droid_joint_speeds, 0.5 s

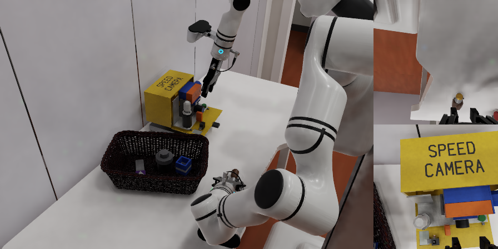R joints 127 85 -40 86 -16 19 37, 390 -94 172, 25 1 -97, 3 -100 0, 35. L joints 4 -82 -45 -72 42 -50 -51, 187 135 46, 19 -83 -53, 97 22 1, 25. Camera -50 783 731, 42 -70 -58, -86 -51 0

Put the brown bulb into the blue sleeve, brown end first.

[-0.27, -0.02, -0.08, 0.12, -0.23, -0.46, -0.26, 1.00, 0.00, 0.00, 0.00, 0.00, 0.00, 0.00, 0.00, 0.59]
